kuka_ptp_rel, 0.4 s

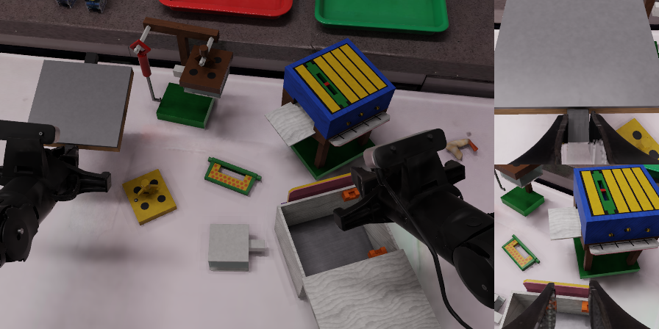R joints 31 73 -46 -4 11 6, 325 -99 222, 71 42 -57, 50 -87 -1, 23. L joints 2 72 -30 -11 -3 11, 336 307 166, 82 7 -57, 5 -100 -5, 16. Camera 2 15 752, 51 6 -86, 11 -99 0

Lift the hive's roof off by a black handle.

R: GRIP(23.6)
L: PTP_REL {A1 6.13, A2 5.34, A3 3.45, A4 8.90, A5 -6.00, A6 -9.58}
L: GRIP(0.0)
